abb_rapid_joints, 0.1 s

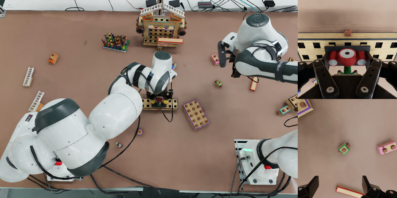R joints 40 -10 -14 -141 -15 126 -54, 410 -368 206, 0 -17 -99, 100 -2 0, 82. L joints 78 -41 -130 -109 -50 117 -25, 274 10 70, -25 0 -97, -1 -100 0, 69. Camera -49 58 1044, 33 1 -95, 1 -100 -1
T_ROB_R: MoveAbsJ [39.9,-10.4,-14.3,-141.1,-14.9,125.9,-53.7], vmax, fine, tool0;
T_ROB_R: g_MoveTo 82.3;
T_ROB_L: MoveAbsJ [78.0,-41.5,-129.6,-108.9,-50.3,117.3,-25.1], vmax, fine, tool0;
T_ROB_L: g_MoveTo 68.6;

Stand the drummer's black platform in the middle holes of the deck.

T_ROB_R: g_MoveTo 82.2;
T_ROB_L: MoveAbsJ [78.4,-42.7,-130.1,-108.5,-50.9,117.8,-24.9], vmax, fine, tool0;
T_ROB_L: g_MoveTo 28.6;
